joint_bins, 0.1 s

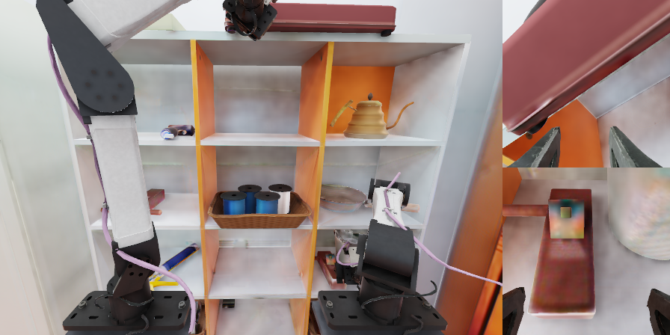R joints -32 174 58 79 -27 -19, 384 -372 91, 84 1 -54, 1 -100 -1, 86. L joints -60 88 126 -45 -60 31, 290 15 890, 100 1 -6, -3 -80 -61, 33. Camera -299 13 676, 97 -1 -24, -1 -100 1

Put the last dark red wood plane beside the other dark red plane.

131 133 134 128 130 130 246 128 128 128 128 128 128 95
